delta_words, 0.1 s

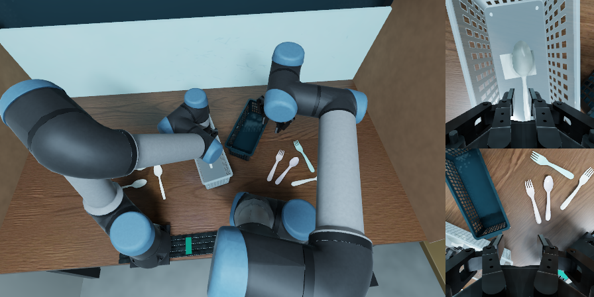R 154 704 518, 0 100 0, 71 0 -70, 45. L -98 918 578, 1 100 1, 98 -1 20, 20. Camera 992, -2 86 52, 100 2 0

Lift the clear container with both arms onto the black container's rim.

R left 89 down 57 near 54 cw 13 close 13 L left 26 up 42 away 41 tipaway 3 cw 24 tipright 2 open 9
